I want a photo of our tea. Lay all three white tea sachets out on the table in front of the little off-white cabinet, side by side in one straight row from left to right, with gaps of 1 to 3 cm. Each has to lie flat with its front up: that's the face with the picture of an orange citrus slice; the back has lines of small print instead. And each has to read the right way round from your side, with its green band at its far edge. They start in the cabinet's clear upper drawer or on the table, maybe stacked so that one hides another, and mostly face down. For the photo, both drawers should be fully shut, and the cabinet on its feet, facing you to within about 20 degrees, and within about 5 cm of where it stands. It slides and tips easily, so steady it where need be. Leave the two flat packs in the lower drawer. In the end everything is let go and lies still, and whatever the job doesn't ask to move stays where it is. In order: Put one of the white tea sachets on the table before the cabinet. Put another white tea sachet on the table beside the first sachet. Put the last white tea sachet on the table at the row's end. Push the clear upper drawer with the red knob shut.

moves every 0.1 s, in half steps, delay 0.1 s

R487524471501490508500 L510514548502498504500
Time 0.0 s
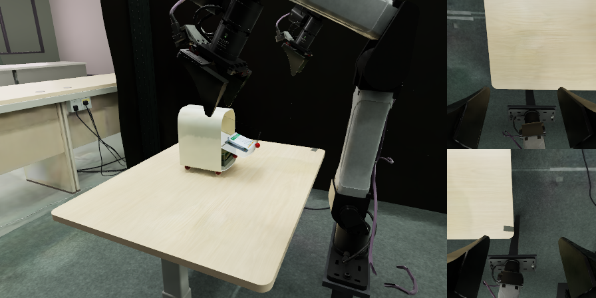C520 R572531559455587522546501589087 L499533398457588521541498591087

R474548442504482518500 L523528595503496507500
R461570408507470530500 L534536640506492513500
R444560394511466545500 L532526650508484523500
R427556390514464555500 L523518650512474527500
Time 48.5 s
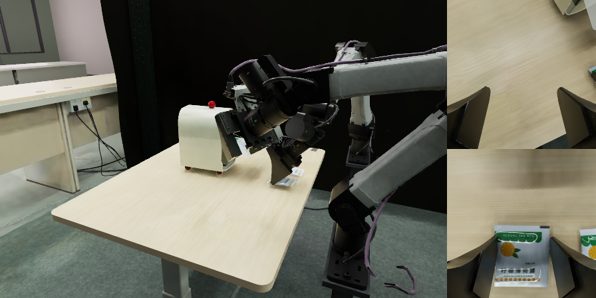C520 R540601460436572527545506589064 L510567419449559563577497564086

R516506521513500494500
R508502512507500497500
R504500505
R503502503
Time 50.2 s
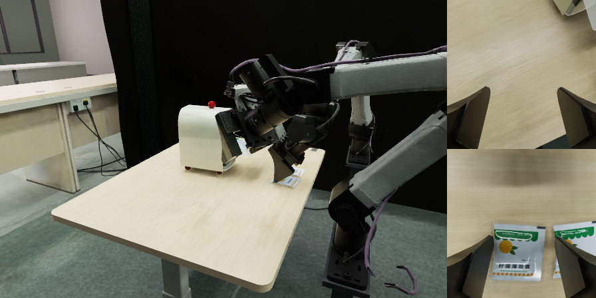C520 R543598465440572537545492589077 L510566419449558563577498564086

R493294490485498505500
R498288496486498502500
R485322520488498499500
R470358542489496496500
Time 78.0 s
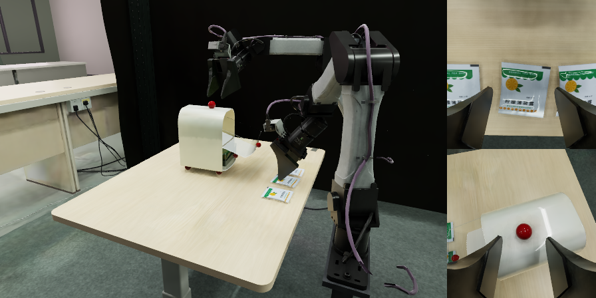C520 R493541490444539427421503562054 L548598463444578526542499591079

L501532497
L501534497
L502528499
L500522500
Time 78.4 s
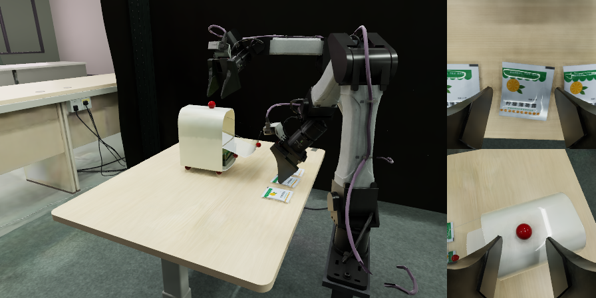C520 R493541490444539427421503562054 L548601462444579525542501591079

L501516502
L498516496
L496516491
L494514487
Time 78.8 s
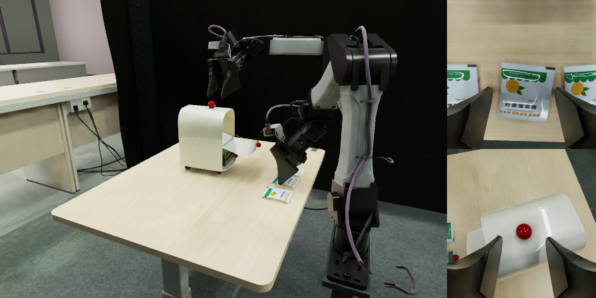C520 R493541490444539427421503562054 L549602462444579525542501591079

L492510486
L491504491
L494502492
L494502492
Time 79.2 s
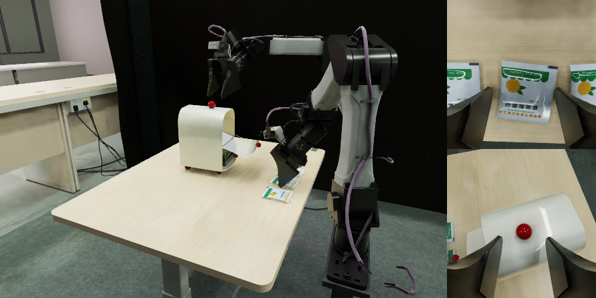C520 R493541490444539427421503562054 L549603461444579525542501591079

L494502492
L494502492
L494502492
L495502494
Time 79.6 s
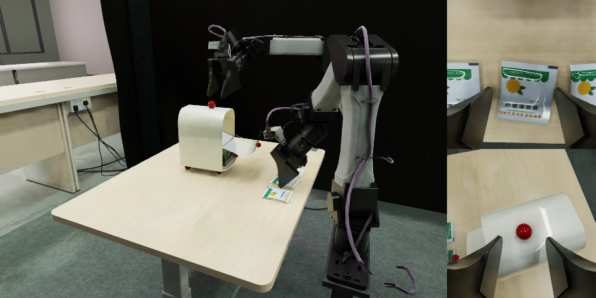C520 R493541490444539427421503562054 L549604461444579526542499591079

L495500494
L496500495
L496500495
L498500496
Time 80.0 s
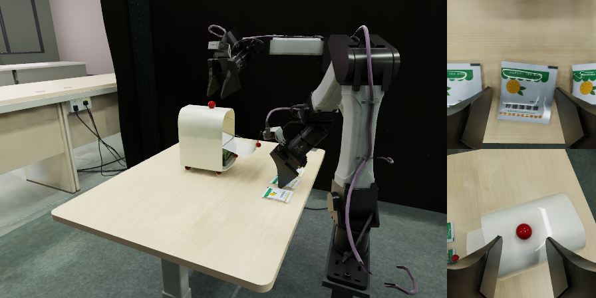C520 R493541490444539427421503562054 L548604460445579527542499591079

hold
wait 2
R494514492500502500495 L500500500
R490526483500504500495 L502498504
R483536477500504500493 L501480506
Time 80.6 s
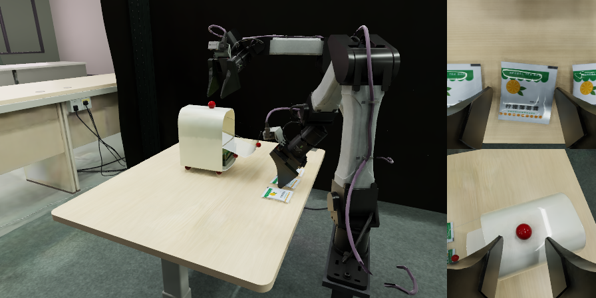C520 R493541490443538427422502562051 L548604460445579527543499590079

R480546476 L501464508
R482542471501502497493 L494432507503504503493
R482544471500502496495 L489402509508508508493
R486546478499502494493 L470384520519526518468
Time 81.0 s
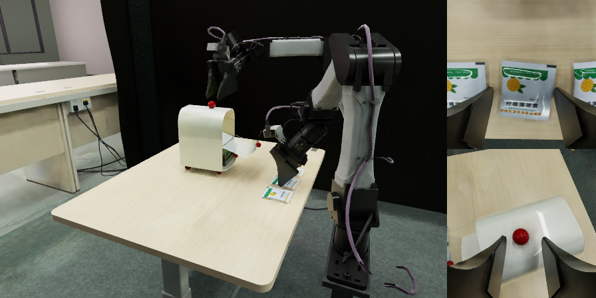C520 R491542488441537428423500563043 L548600459445579527544500590075

R488550483499502494500 L452382526526542530472
R490552487500502491500 L439392530530556542460
R492550488500500491500 L433402541535566548468
R493544485500500491494 L446412557534564542464
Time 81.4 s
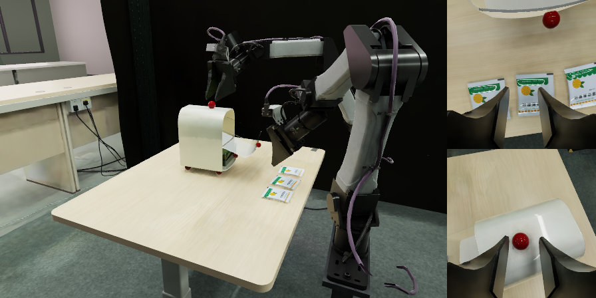C520 R490542487440537429423500564038 L540586457442568544559498581028

R493544485500500491494 L459414566536558537481
R494544487500500491488 L483426565531542526495
R495540494500500491491 L498442555525530517500
R493534499499500494495 L506454548519518509500
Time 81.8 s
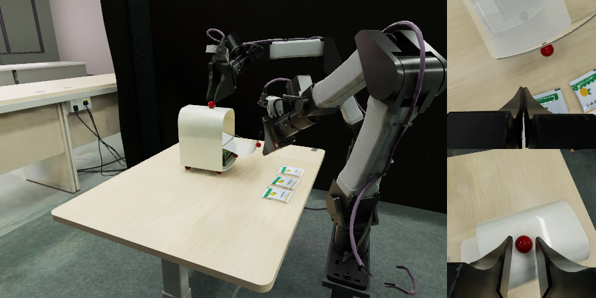C520 R490544486441537428423500564026 L533580460445556562576502566000

R495526502 L506462539518512505500
R496518502 L504464533519508503500
R497516503 L504464533519506503500
R497516503501500497490 L504468529516504502500
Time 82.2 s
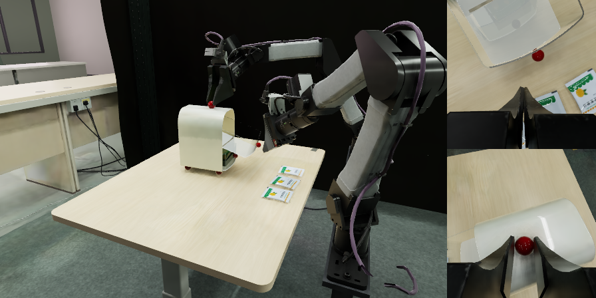C520 R489546485441537428423502564024 L533578462447553566579502561000

R500514504501500497490 L501474522513502501500
R500514504501502497490 L501480517509502500500
R500514504 L500484511507500501500
R500514504 L501488508
